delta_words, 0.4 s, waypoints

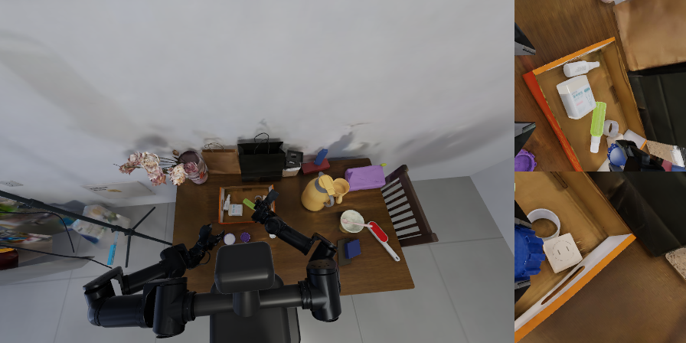R 14 1235 347, 8 90 43, 78 21 -59, 52. L -235 1159 196, 30 65 70, 91 2 -41, 68. Camera 1308, -1 91 42, 100 2 0

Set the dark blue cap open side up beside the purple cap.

R left 2 up 47 near 4 tipaway 0 close 7 L right 0 tipaway 0 open 1
